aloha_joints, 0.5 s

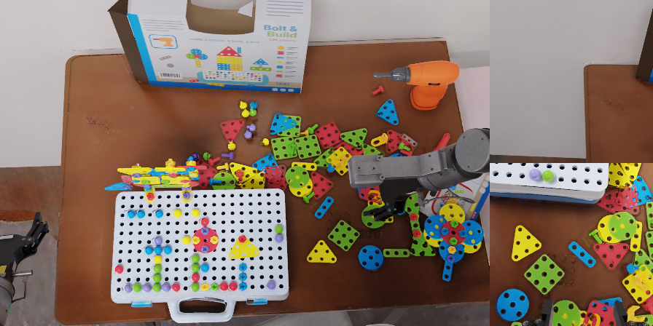R joints -19 70 3 -122 13 37 57, 314 -241 114, 19 40 -90, 95 -32 6, 57. L joints 8 19 -21 -118 3 55 -41, 466 329 168, 79 -18 -59, -24 -97 -2, 70. Camera 120 67 1089, 31 -12 -94, -36 -93 0
[0.142, 0.327, -0.360, -2.052, 0.049, 0.954, -0.711, 1.00, -0.332, 1.221, 0.054, -2.124, 0.233, 0.649, 0.999, 0.82]

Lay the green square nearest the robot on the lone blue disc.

[0.142, 0.327, -0.360, -2.052, 0.049, 0.954, -0.711, 1.00, 0.181, 1.237, -0.442, -2.128, -0.038, 0.598, 1.246, 0.79]
